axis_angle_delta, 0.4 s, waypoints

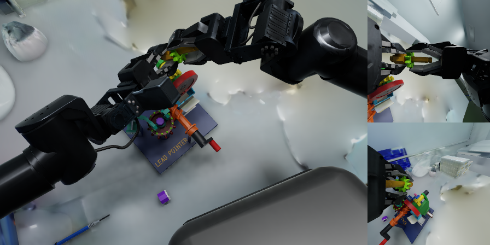R 448 -62 332, 38 62 -69, -45 -52 -72, 47. L 462 -37 307, 55 -77 -33, -73 -24 -64, 27. Camera 164 42 907, 23 -9 -97, -36 -93 0

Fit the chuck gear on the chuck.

right position: 0.0 0.0 0.0; rotation: -0.49 0.72 -0.49 0.3; gripper: 2.2
left position: -0.1 -0.3 0.3; rotation: -0.67 -0.18 -0.72 0.6; gripper: 0.3
